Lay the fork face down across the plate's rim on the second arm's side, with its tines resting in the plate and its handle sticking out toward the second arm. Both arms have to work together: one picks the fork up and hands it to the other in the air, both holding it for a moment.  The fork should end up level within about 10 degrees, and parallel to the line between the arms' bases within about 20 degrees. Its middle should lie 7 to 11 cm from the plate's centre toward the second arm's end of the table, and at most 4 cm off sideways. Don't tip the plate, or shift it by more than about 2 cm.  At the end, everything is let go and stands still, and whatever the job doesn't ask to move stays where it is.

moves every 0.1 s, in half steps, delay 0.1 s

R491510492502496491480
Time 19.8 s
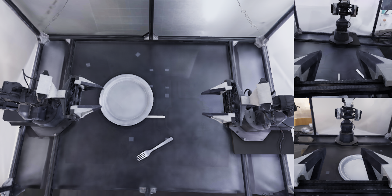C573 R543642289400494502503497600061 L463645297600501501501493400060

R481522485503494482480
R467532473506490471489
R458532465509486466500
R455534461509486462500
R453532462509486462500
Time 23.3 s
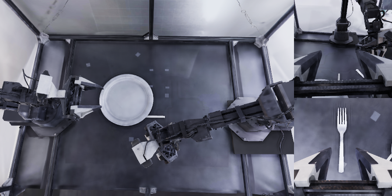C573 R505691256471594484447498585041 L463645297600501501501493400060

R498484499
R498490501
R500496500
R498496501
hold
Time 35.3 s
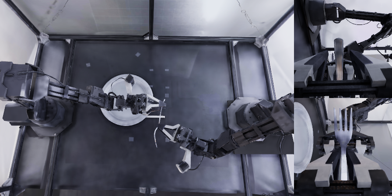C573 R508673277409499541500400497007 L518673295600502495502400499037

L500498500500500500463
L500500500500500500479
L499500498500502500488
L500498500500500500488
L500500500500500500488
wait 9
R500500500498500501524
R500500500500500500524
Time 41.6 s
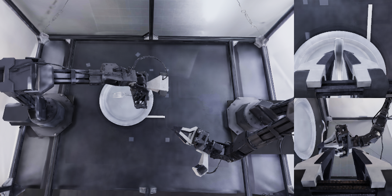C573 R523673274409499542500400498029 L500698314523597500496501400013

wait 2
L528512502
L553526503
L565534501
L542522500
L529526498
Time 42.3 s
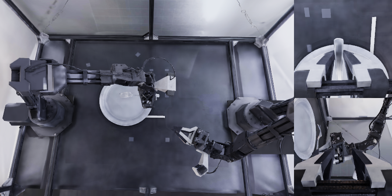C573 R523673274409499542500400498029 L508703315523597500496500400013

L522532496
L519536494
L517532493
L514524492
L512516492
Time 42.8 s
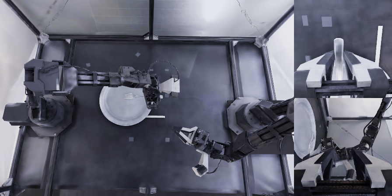C573 R523673274409499542500400498029 L512710316522597500497501400013

L512514490
L512510490
L507512489
L505512488
L503510489
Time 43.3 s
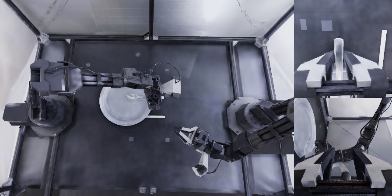C573 R523673274409499542500400498029 L513713316523597500497501400013

L501506489
L500502487
L498502488
L498502488
L499500490
L498502488
L497502489
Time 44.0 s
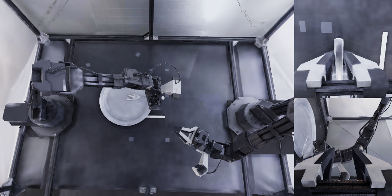C573 R523673274409499542500400498029 L514714315523597500496501400013

L498500494
hold
hold
hold
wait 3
L501498502502500499520
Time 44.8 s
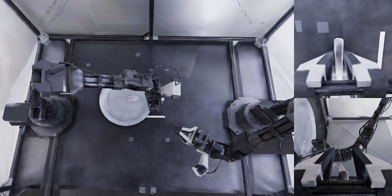C573 R523673274409499542500400498029 L513715314523597500496501400013

L502496499499500498520
L500498500500500500515
hold
L501496502
hold
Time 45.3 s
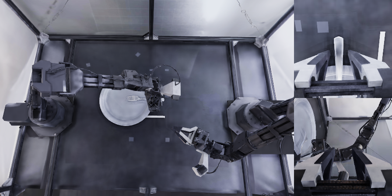C573 R523673274409499542500400498029 L513715314523597500497501400031

L502496501
L498474501
L498446501
L492412502
L488394502
L484406503
L481424506
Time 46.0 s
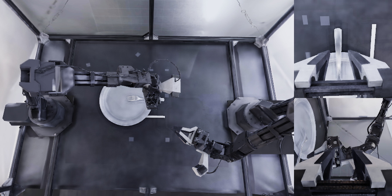C573 R523673274409499542500400498029 L510700314522598500496500400031

L487456506
L495478506
L499496504
L500498506
L500498506
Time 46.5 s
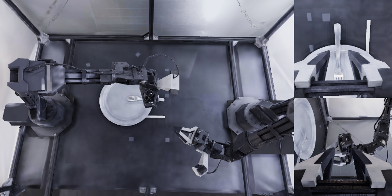C573 R523673274409499542500400498029 L509695314523597500496501400031

L499498504
L500498506
L499498504
L499498504
hold
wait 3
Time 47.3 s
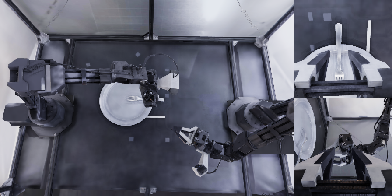C573 R523673274409499542500400498029 L509694314523597500496501400031

hold
hold
hold
hold
hold
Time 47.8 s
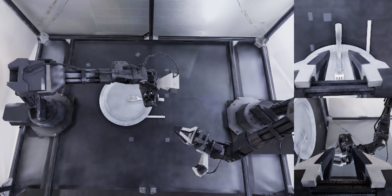C573 R523673274409499542500400498029 L509694314523597500496501400031

hold
hold
hold
hold
hold
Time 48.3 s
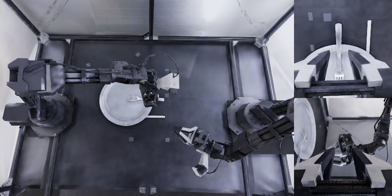C573 R523673274409499542500400498029 L509694314523597500496501400031

done
